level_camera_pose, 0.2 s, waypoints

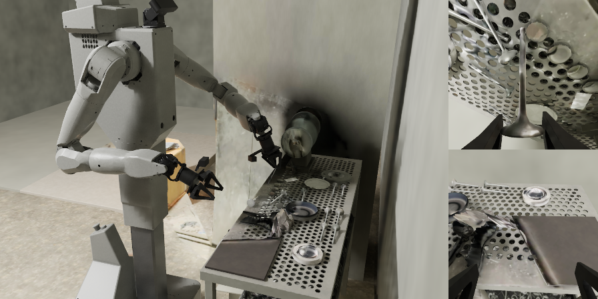R -30 677 1393, 87 39 -30, -32 0 -95, 89. L 234 713 1737, 39 92 -3, -33 17 93, 35. Base. Head 0 52. Camera 849, 0 34 94, 100 0 0
R492669598587539470468500405089 L558678684539592497467517593035 B500500500 E500500

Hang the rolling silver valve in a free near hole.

L559678680544590498478513597000
